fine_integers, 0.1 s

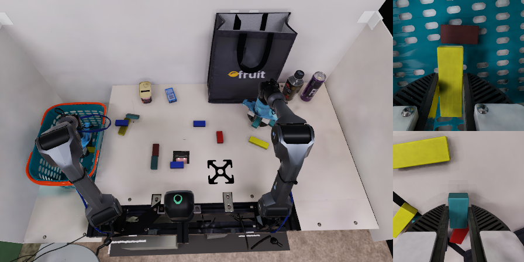R 391 -308 34, 7 -8 -99, 60 80 -2, 26. L 322 473 -73, 2 12 -99, 99 -13 1, 26. Camera -158 -3 931, 49 -3 -87, -3 -100 2
39140,-30813,3421,9581,28965,-839,2563,32197,47326,-7297,-22948,-20219,-1522,2581

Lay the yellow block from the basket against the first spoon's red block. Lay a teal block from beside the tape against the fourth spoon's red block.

39893,-23269,5697,5190,29868,-389,0,31802,47144,1308,-24986,-17858,-1296,0
